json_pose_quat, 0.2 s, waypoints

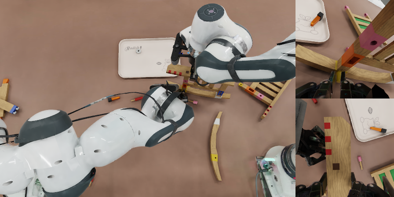R 342 -168 181, -2 -4 -100, 97 -25 -1, 43. L 316 -132 30, 61 -52 -60, -23 -84 49, 11. Camera -82 7 1034, 35 2 -94, -1 -100 -2
{"right": {"position": [0.342, -0.168, 0.181], "rotation": [0.011, 0.792, 0.610, -0.021], "gripper": 0.043}, "left": {"position": [0.316, -0.132, 0.030], "rotation": [0.284, 0.893, -0.020, 0.347], "gripper": 0.011}}

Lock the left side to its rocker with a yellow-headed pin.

{"right": {"rotation": [0.011, 0.791, 0.611, -0.020], "gripper": 0.003}, "left": {"gripper": 0.025}}
